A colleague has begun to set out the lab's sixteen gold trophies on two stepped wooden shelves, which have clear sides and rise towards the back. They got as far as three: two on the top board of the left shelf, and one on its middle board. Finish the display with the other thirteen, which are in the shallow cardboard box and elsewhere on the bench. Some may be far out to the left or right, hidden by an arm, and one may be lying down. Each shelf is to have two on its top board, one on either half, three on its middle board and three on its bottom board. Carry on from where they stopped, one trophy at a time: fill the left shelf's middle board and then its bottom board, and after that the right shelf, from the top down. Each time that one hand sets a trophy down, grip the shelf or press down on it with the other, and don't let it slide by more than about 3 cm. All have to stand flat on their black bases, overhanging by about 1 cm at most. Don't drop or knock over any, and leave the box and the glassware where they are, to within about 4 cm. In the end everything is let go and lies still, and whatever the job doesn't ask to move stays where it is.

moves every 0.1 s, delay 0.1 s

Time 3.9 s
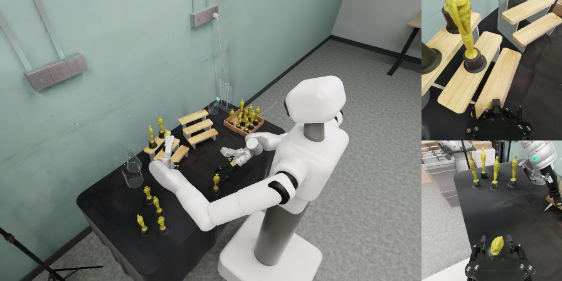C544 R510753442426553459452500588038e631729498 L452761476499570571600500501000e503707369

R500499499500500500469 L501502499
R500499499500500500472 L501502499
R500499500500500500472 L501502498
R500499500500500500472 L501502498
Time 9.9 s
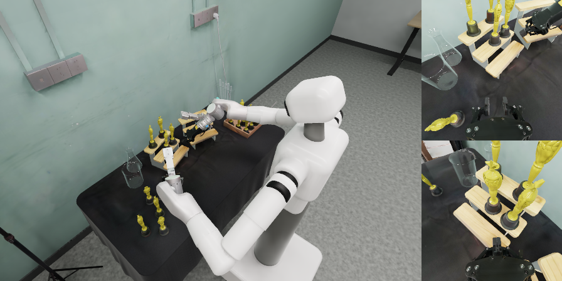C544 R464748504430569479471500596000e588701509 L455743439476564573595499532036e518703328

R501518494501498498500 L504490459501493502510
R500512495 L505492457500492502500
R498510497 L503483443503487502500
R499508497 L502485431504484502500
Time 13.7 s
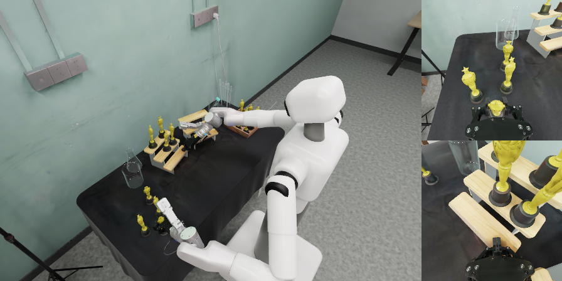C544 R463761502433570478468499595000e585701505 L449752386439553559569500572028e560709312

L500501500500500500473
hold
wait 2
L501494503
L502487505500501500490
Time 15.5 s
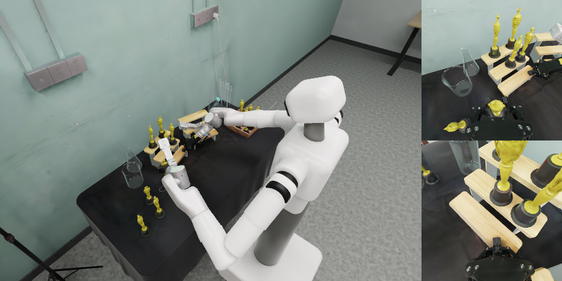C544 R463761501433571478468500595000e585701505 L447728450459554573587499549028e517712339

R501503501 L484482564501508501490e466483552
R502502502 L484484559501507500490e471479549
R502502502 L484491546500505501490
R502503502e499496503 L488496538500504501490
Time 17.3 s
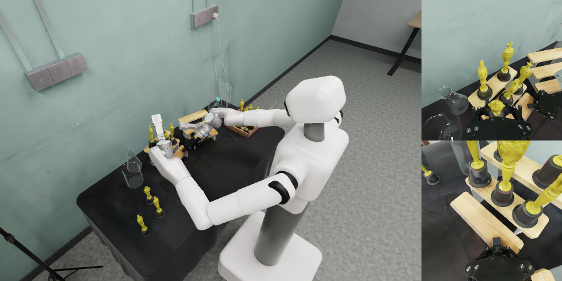C544 R463761501432570477468500595000e585700506 L436724483468553579593500538028e501705368

R502504502 L498511501
R502504502 L499509500
R502504503 L500508500
R502504503 L500505500500501500521
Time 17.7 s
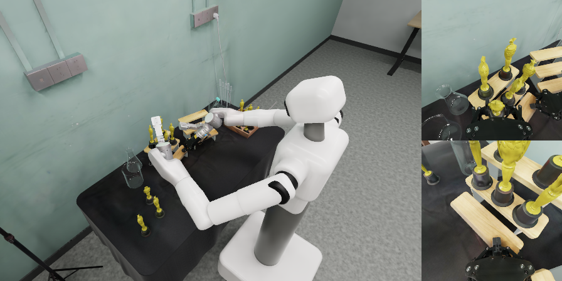C544 R463761501432570477468500595000e585700506 L435727483468553579593500538028e501705368

R502504502 L501503500500501500521
R502504502 L500502499500500500518
R502504502
R502504502
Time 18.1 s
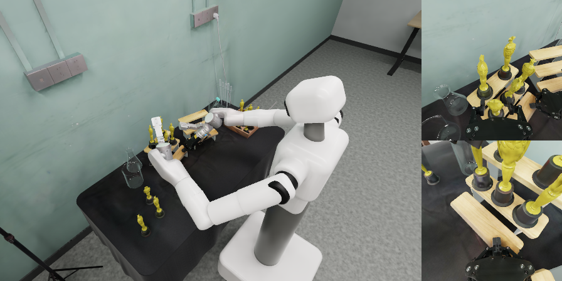C544 R463761501432570477468500595000e585700506 L435728483469553579593500537048e501705368

R502504503
R502504502
R502504502
R502504502
R502504502
R502504503 L502499494
R502504503 L504499488
R502504502 L507500472500498500500
R502504502 L510501459
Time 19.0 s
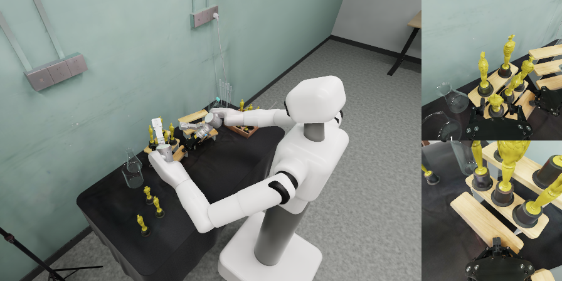C544 R463761501432570477468500595000e585700506 L436727479468552579593500537048e503706363

R502504503 L511503445499496500500
R502504503 L510505437499494500500
R502504502 L510507434499494500500
R502504502 L509508433498493500500
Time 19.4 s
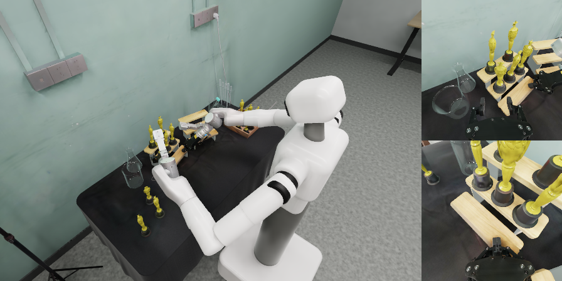C544 R463761501432570477468500595000e585700506 L440727458463552577590500543048e510706344

R502504502 L508508433498493500500
R502504502 L508509434499493500500
R502502503 L507512433498493499500
R501501503 L508514433497493499500
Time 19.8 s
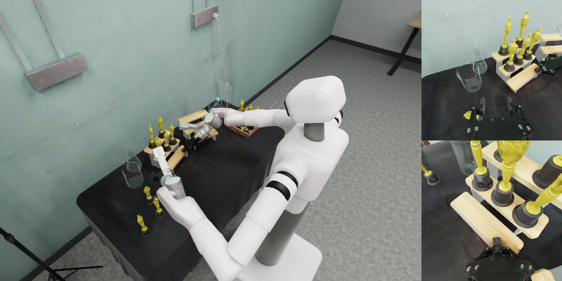C544 R463761501432570477468500595000e585700506 L443728431455551573585500553048e522699322

R501501502 L508516439498494499500
R501501502 L508518445498494498500
R501501502 L505517456499494498500
R501501503 L503514467500495499500
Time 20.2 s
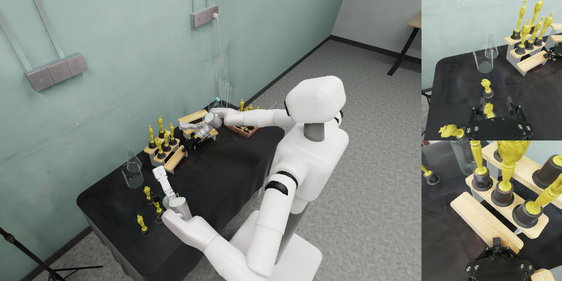C544 R463761501432570477468500595000e585700506 L446733409449553568580501559048e537696311

R501501503 L501512482500497499500
R501501502 L499511492
R501501502 L499506497
R501501502 L500504498
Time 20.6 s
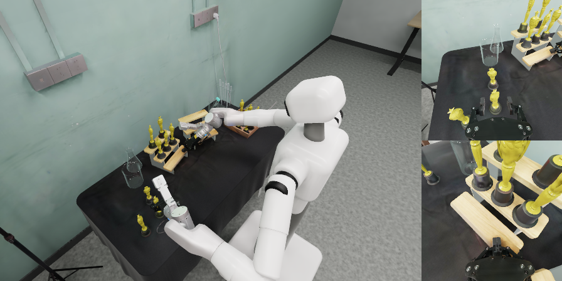C544 R463761501433570477468500595000e585700506 L446737402447553566578500562048e543698309

R501501502
R501501502
R501501502
R501501502
R501501502
R501501502
R501501502
R501501502
R501501502 L500505500
R501501502 L500510500
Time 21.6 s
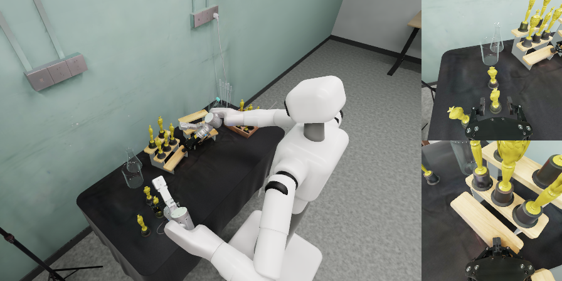C544 R463761501433570477468500595000e585700506 L446738402447553566578500562048e543698309

R501501502 L499518501
R501501502 L498522503
R501501502 L493522510
R501501502 L488519517
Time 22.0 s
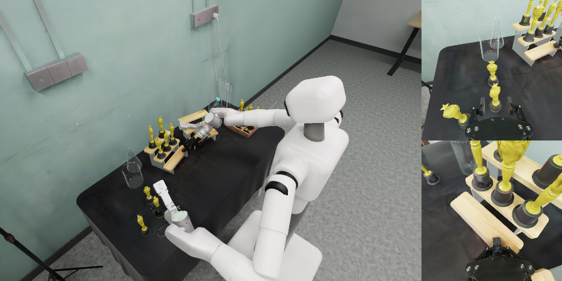C544 R463761501433570477468500595000e585700506 L446746403448554566578500562048e542699310

R501501502 L486513519
R501501502 L486510518
R501501502 L489506513501500501494
R501501502 L493503508501500501494
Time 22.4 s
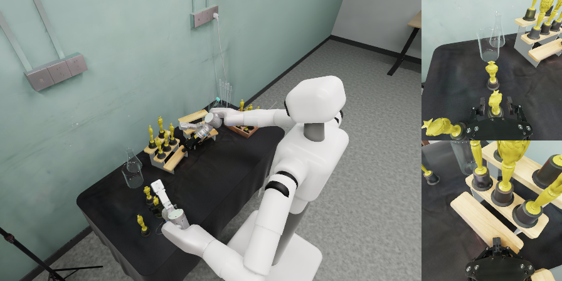C544 R463761501433570477468500595000e585700506 L441752409448554566578500562047e535702314

R501501502 L496500504500499501460
R501501502 L498498502500499500460
R501501502 L500497501501500500470
R501501502 L499497501501500500473
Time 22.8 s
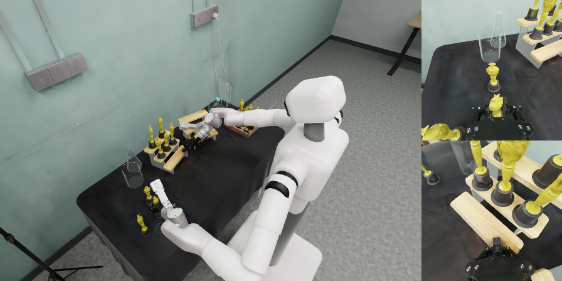C544 R463761501433570477468500595000e585700506 L440753410447553566578500563028e534703316

R501501502 L499498501500500500473
R501501502 L499498501500500500473
R501501502 L499498501
R501501502
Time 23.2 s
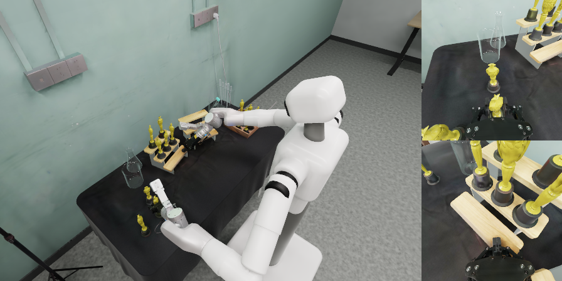C544 R463761501433570477468500595000e585700506 L440753410447553566578500563028e534703316

R501501502
R501501502
R501501502
R501501502
R501501502 L501494502
R501501502 L502488505
R501501502 L505480521500501501490
R501501502 L508477535499502501490
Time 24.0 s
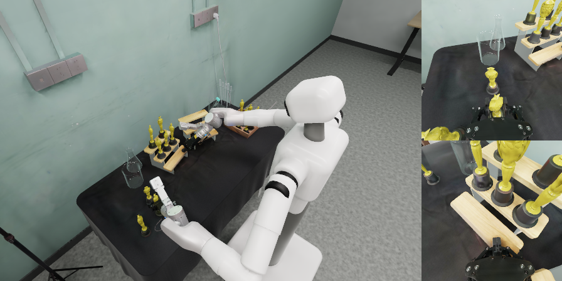C544 R463761501433570477468500595000e585700506 L440750412447554566578500563028e533703317

R501501502 L512475553499503501490
R501501502 L514475563499504501490
R501501502 L517476570501505501490
R501501502 L515476570501504501490
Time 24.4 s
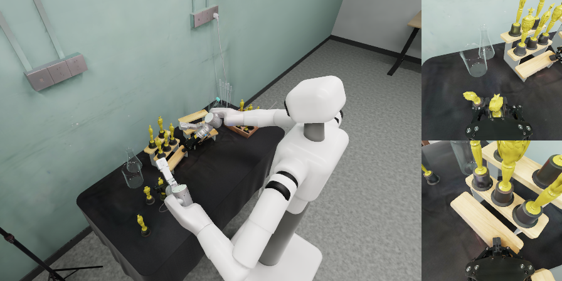C544 R463761501433570477468500595000e585700506 L445742432449556566580502560028e525709326

R501501502 L516479570500504501490
R501501502 L516478571500504501490
R501501502 L516481571500504501490
R501501502 L516483571501504501490
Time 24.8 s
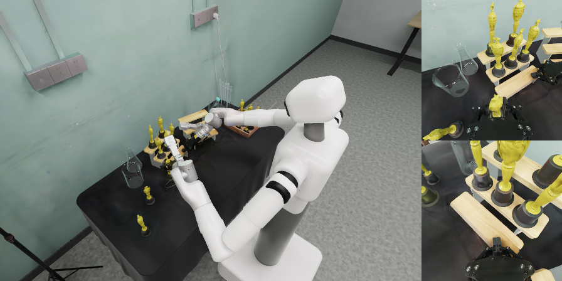C544 R463761501433570477468500595000e585700506 L450736459451557567582504557028e517717347

R501501502 L514488566500503501490
R501501502 L513492560499503500490e486494551
R501501502 L510497549e488490538
R501501502 L505501538500502501490
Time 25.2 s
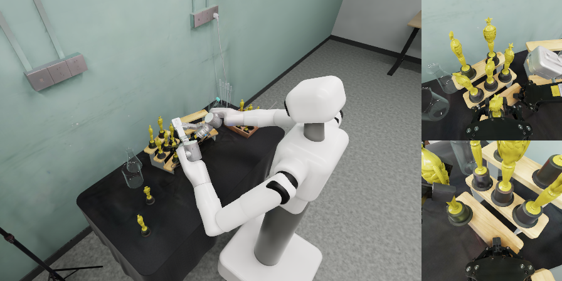C544 R463761501433570477468500595000e585700506 L455732484454557568584504554028e511718368

R501501502 L502506523
R501501502 L499508511
R501501502 L498505504
R501501502 L500502502
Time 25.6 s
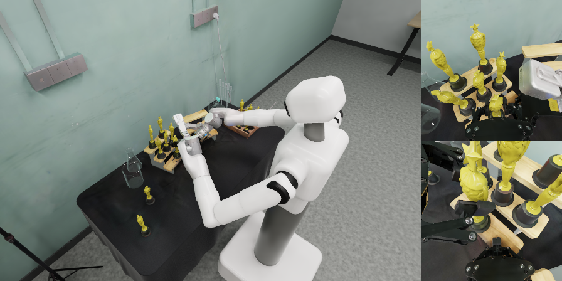C544 R463761501433570477468500595000e585700506 L455734492454557568585505553028e510717375

R501501502
R501501502
R501501502
R501501502
R501501502
R501501502
R502503502 L499504500
R502504502 L497508500
R502504502 L496511500
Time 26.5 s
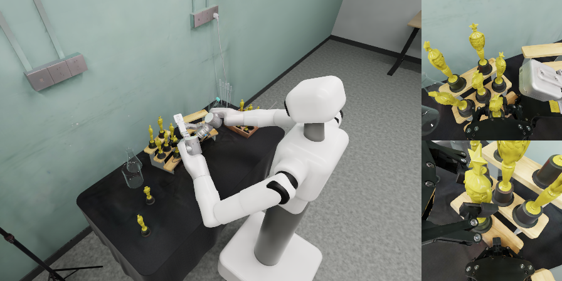C544 R463761501433570477468500595000e585700506 L455735493455556569585505552028e510717375

R502504502 L496512499
R502504502 L498510498
R502504502 L499508498
R502504502 L500505498499500500521e496496497
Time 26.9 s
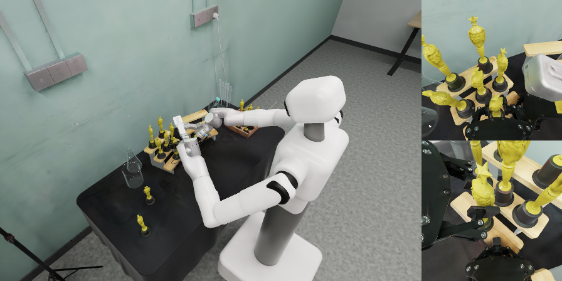C544 R463761501433570477468500595000e585700506 L454738493454556569585505552028e510717375

R502504502 L500505498499500500521e496496497
R502503502 L499504497499500500518
R502503502 L498500498
R502504502
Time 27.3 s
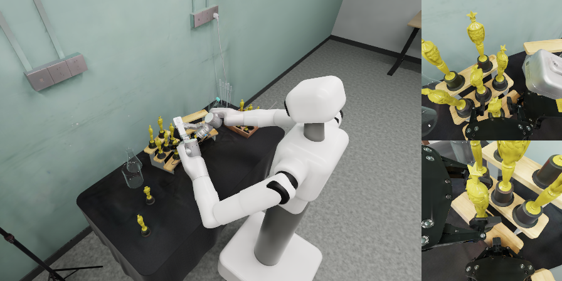C544 R463761501433570477468500595000e585700506 L454739493455557569585505552048e509716374

R502504502
R502504502
R502504502
R502504502
R502504502
R502504502 L504500494
R502503502 L507499488
R502504502 L511500470
R502504502 L513499455500499500500
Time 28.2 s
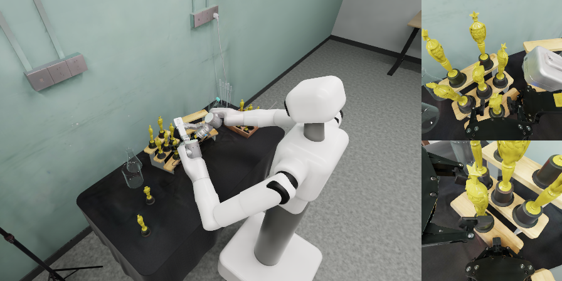C544 R463761501433570477468500595000e585700506 L455738489455556569585505552048e510716369

R502503502 L507500441500497500500
R502504502 L502500434500497499500
R502504502 L494500430500496500500
R502504502 L489499430500495500500
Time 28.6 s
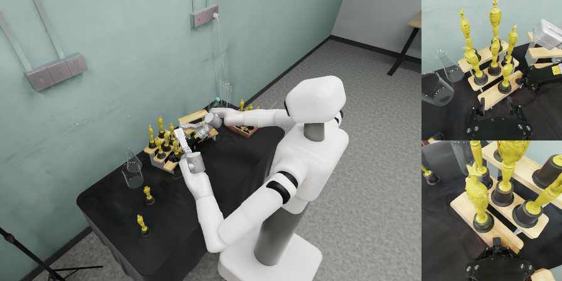C544 R463761501433570477468500595000e585700506 L458736465452556568583504555048e514715348

R502504502 L487501430500495500500e514464436
R502504502 L484501430500495500500e515453439
R502504502 L483503429499495500500
R502504502 L483503430499495500500
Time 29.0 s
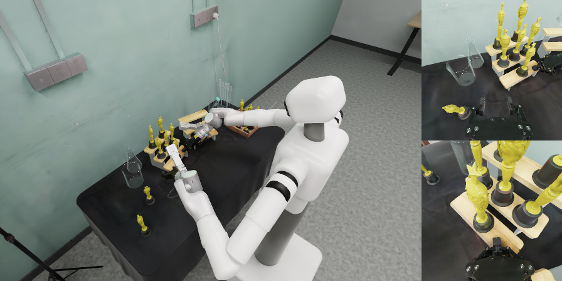C544 R463761501433570477468500595000e585700506 L452734438448554566579501561048e521701324

R502504502 L483505430498495500500
R502504502 L483507430498495499500
R501502502 L481508427499494499500
R501501502 L479507426500493498500
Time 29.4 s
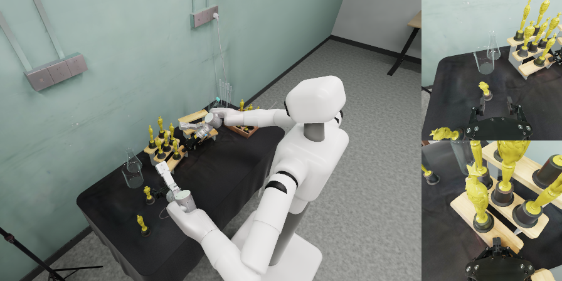C544 R463761501433570477468500595000e585700506 L445733412444553564576502565048e532689310

R501501502 L480506434501494499500
R501501502 L479505439501494500500
R501501502 L483507451500495499500
R501501502 L485507462500496499500
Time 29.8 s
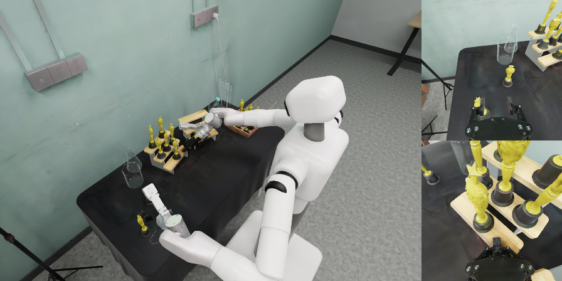C544 R463761501433570477468500595000e585700506 L438735387440553561571500570048e544692306

R501501502 L489507478
R501501502e499495502 L492508487
R501501502e499495502 L497506495
R501501503 L499503498
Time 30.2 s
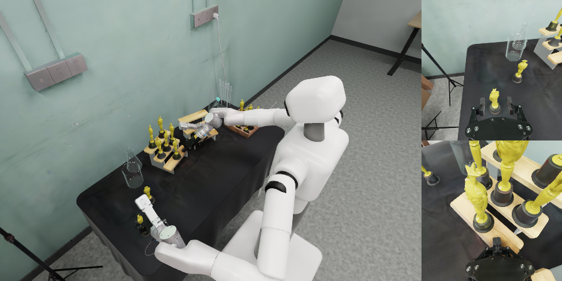C544 R463761501433570477468500595000e585700506 L434737379439553559569500572048e545692306

R501501502
R501501502
R501501502
R501501502
R501501502
R501501502
R501501502 L501505500
R501501502 L501510500
R501501502 L500518500
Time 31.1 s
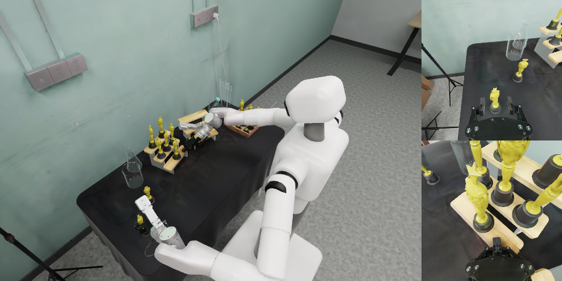C544 R463761501433570477468500595000e585699506 L434738379439553559570500572048e545692306

R501501502 L499524501
R501501502 L493524508
R501501502 L486521515
R501501502 L484515518
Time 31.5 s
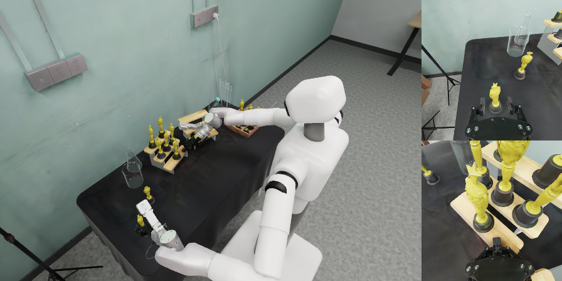C544 R463761501433570477468500595000e585699506 L432747381439553559569500572048e541693307

R501501502 L485513516
R501501502 L490509511500499500494
R501501502 L494506506500499500494
R501501502 L498502503501500500460
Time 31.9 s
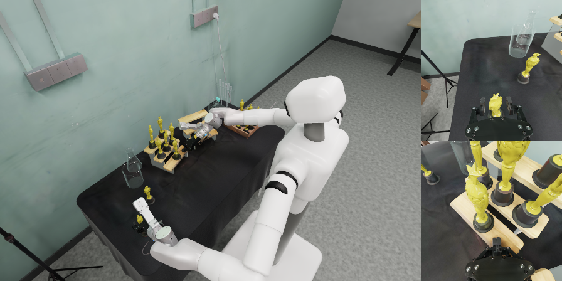C544 R463761501433570477468500595000e585699506 L427752386439553558569500572045e534693311

R501501502 L499499501500500500460
R501501502 L500499500500500500471
R501501502 L500499500500500500473
R501501502 L500500500500500500473
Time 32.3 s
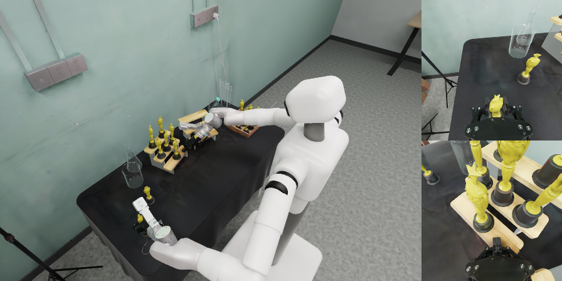C544 R463761501433570477468500595000e585699506 L427753386439553559569500572028e533693311

R501501502 L500500500500500500473
R501501502
R501501502
R501501502
R501501502
R501501502 L501494502
R501501502 L502488505
R501501502 L507482520500502500490
R501501502 L512479533500504500490
R501501502 L517477549501506501490
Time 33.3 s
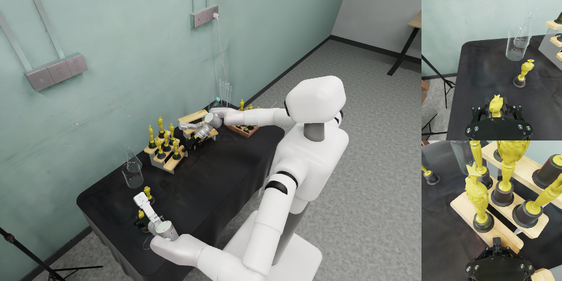C544 R463761501433570477468500595000e585699506 L429748391440554559570500571028e532692311

R501501502 L520478559501506501490
R501501502 L522480564500507500490
R501501502 L520480565500508501490
R501501502 L518480566501508501490
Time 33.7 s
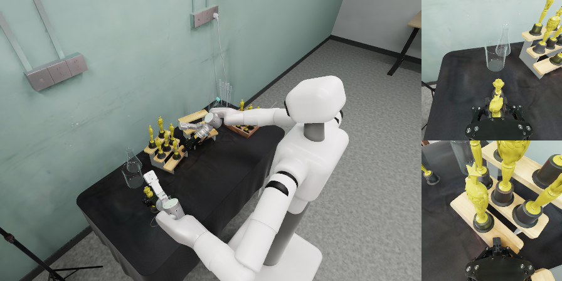C544 R463761501433570477468500595000e585699506 L436741414445554564576500566028e526693315

R501501502 L517481567501507501490
R501501502 L516481569502507501490
R501501502 L516481571502507501490
R501501502 L514483570502507501490
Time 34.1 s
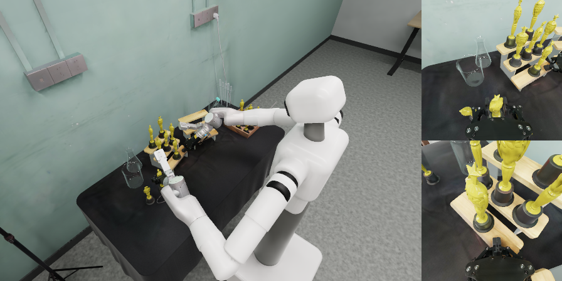C544 R463761501433570477468500595000e585699506 L443736440451555568581500558028e517702328

R501501502 L514484570502508501490
R501501502 L511488563501507500490
R501501502 L510490558501506500490
R501501502 L507496546501504500490
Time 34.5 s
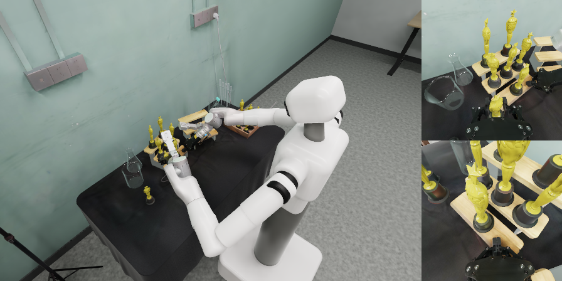C544 R463761501433570477468500595000e585699506 L447732465458554573587500550028e510710347

R501501502 L505500538501503500490
R501501502 L501505522
R501501502 L499506512
R501501502 L498504504
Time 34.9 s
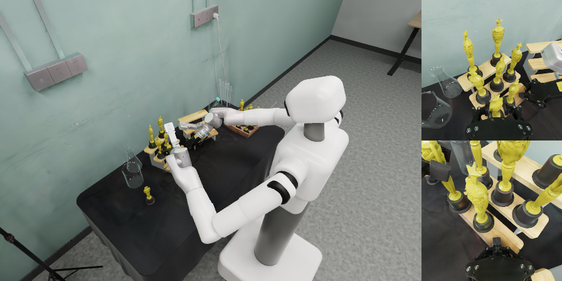C544 R463761501433570477468500595000e585699506 L448733477460553575588500547028e507712358

R501501502 L500501503
R501501502 L501499502
R501501502
R501501502
R501501502
R501501502
R501501502
R501501502
R501501502
R502503502 L498503501
R502504502 L496507501
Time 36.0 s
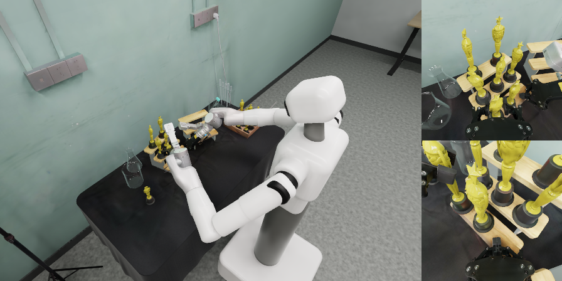C544 R463761501433570477468500595000e585699506 L448734478460553575588500547028e507712359

R502504502 L496510500
R502504502 L496510500
R502504502 L498508500
R502504502 L500507500
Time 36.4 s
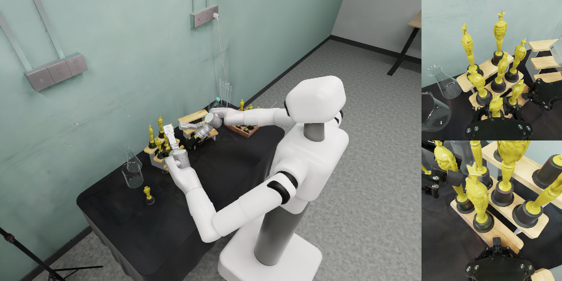C544 R463761501433570477468500595000e585699506 L446737479460553575588500547028e507712359

R502504502 L500504500500501500521
R502503502 L501504499500501500521
R502503502 L499503498499500500518
R502504502 L499502498
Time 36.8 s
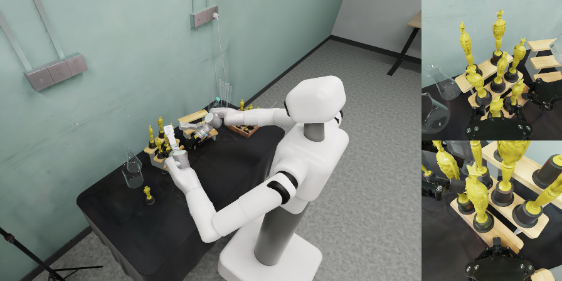C544 R463761501433570477468500595000e585699506 L447737479461552575589500546046e507712359

R502504502 L499502498
R502504502 L499501498
R502504502 L499501498
R502504502
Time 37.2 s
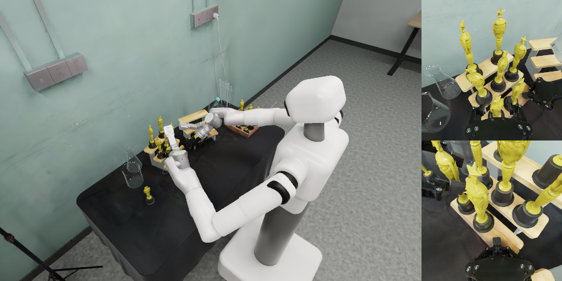C544 R463761501433570477468500595000e585699507 L446738479460553575589501546048e507712359

R502504502
R502504502
R505498504 L503500494
R509492506 L507499489501500499500
R522484514500502501500 L507498478503499496500
R532476520499502503500 L506497470505498493500
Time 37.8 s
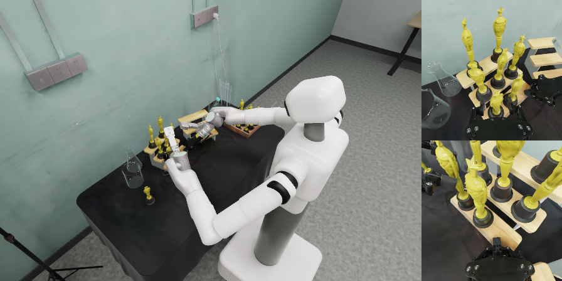C544 R466760502433571478468500595000e589700510 L448737476461553576589498546048e508712356

R546476530499503503500 L493495469507495488500
R553477535500504503500 L483495474509494485500
R557479537500504504540 L466493485511491481460
R557481536500504504540 L456494495512488476460
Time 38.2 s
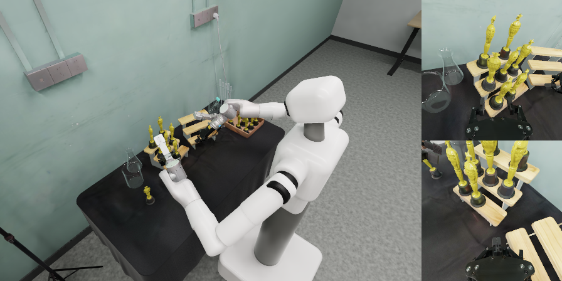C544 R484751513430568480472500596005e609701522 L445735465466551579583476551042e510712350

R558483537500505503540 L450490511513487473465
R558483537500505503523 L447488522514486473484
R558483537501505503511 L457490530513487476500
R559484537501504503500 L469493534511490478500
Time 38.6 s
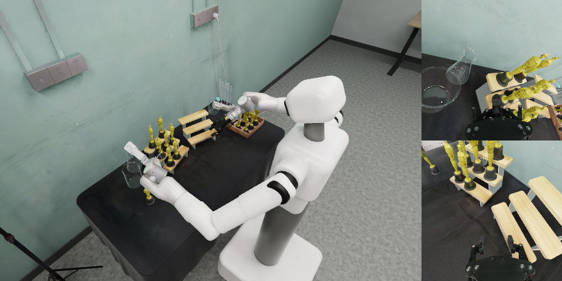C544 R507744528426565484478500598050e634697528 L425734468469548582556439556000e506712365

R559484536500504503500 L485499533508493483500
R559485538500505503500 L494501530505495489500
R559486538501505503500e551472491 L499505521503497494500
R559487538501505502500 L499505512502499497500
